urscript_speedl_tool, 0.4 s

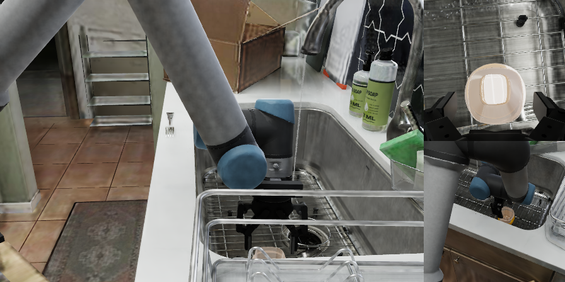R 120 536 676, -1 97 -26, -100 0 4, 78. Camera 648, 0 40 92, 100 0 0

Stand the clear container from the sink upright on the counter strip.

speedl(in_tool([-0.001, 0.000, 0.008, 0.00, 0.00, 0.01]), a=5)
rq_move(20)
